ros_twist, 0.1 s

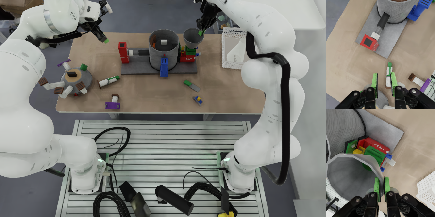R 645 -202 209, -13 20 -97, 52 -82 -24, 6. L 504 287 302, 22 -29 -93, -84 -55 -3, 22. Camera -192 25 1009, 43 -2 -91, 0 -100 2

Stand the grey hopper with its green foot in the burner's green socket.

right_twist: {linear: {x: 0.001, y: 0.000, z: -0.030}, angular: {x: 0.00, y: 0.00, z: 0.00}}
right_gripper: {position: 0.000}
left_twist: {linear: {x: 0.000, y: 0.000, z: 0.000}, angular: {x: 0.00, y: 0.00, z: 0.00}}
left_gripper: {position: 0.021}
